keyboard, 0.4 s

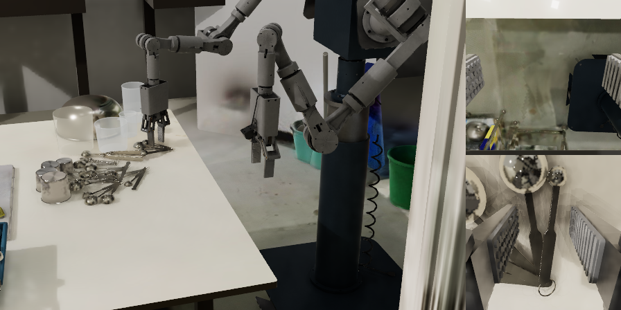R -258 815 2021, -1 100 -1, 60 1 80, 38. L 72 663 1447, -2 100 -2, -29 1 96, 81. Base. Camera 838, 0 40 92, 100 0 0

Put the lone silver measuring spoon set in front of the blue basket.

R> d3 f7 q1 z2
